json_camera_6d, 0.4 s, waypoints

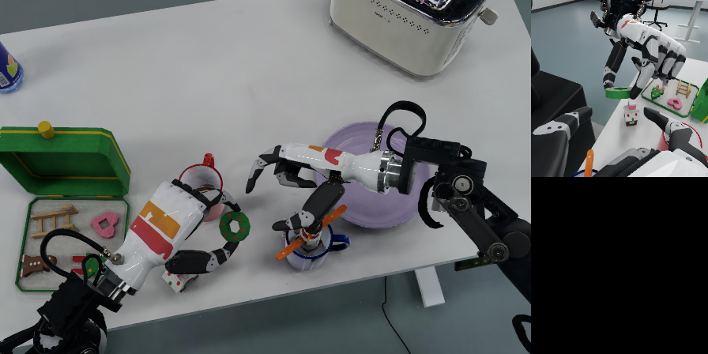R -2 37 767, -77 63 9, -58 -76 29, 55, tips -7 93 205, -9 171 212, -16 119 145, -37 124 145, -55 128 144. L -48 66 771, 81 8 58, 21 -97 -15, 41, tips -16 114 185, -12 182 187, 1 134 131, 21 141 129, 39 150 128. Camera 948, 0 -37 -93
{"right": {"position": [-0.002, 0.037, 0.767], "rotation": [-0.249, -0.169, -0.954, -0.584, -0.759, 0.287], "gripper": 0.055, "thumb": [-0.007, 0.093, 0.205], "index": [-0.009, 0.171, 0.212], "middle": [-0.016, 0.119, 0.145], "ring": [-0.037, 0.124, 0.145], "little": [-0.055, 0.128, 0.144]}, "left": {"position": [-0.048, 0.066, 0.771], "rotation": [-0.546, -0.246, 0.801, 0.209, -0.966, -0.154], "gripper": 0.041, "thumb": [-0.016, 0.114, 0.185], "index": [-0.012, 0.182, 0.187], "middle": [0.001, 0.134, 0.131], "ring": [0.021, 0.141, 0.129], "little": [0.039, 0.150, 0.128]}}

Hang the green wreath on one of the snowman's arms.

{"right": {"position": [-0.008, 0.039, 0.767], "rotation": [-0.248, -0.169, -0.954, -0.587, -0.758, 0.286], "gripper": 0.062, "thumb": [-0.007, 0.093, 0.205], "index": [-0.009, 0.170, 0.212], "middle": [-0.016, 0.119, 0.145], "ring": [-0.037, 0.124, 0.145], "little": [-0.055, 0.128, 0.144]}, "left": {"position": [-0.043, 0.064, 0.768], "rotation": [-0.535, -0.244, 0.809, 0.201, -0.967, -0.159], "gripper": 0.000, "thumb": [-0.016, 0.114, 0.185], "index": [-0.012, 0.182, 0.187], "middle": [0.001, 0.134, 0.131], "ring": [0.021, 0.141, 0.129], "little": [0.039, 0.150, 0.128]}}
